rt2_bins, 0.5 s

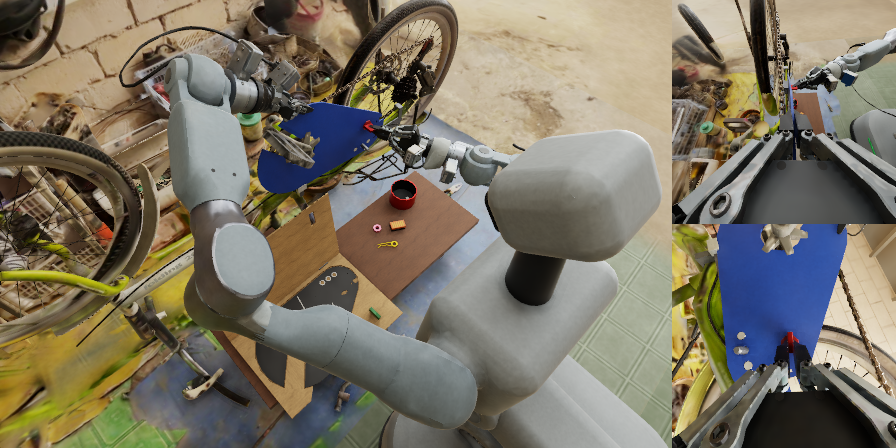R 539 -207 614, 87 47 14, -2 -26 97, 7. L 564 -24 775, -1 -77 -64, -100 2 -2, 3. Camera -18 423 1436, 41 -36 -84, -67 -74 0

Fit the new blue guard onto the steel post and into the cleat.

0 128 129 127 201 127 128 255 128 128 128 128 128 128 255
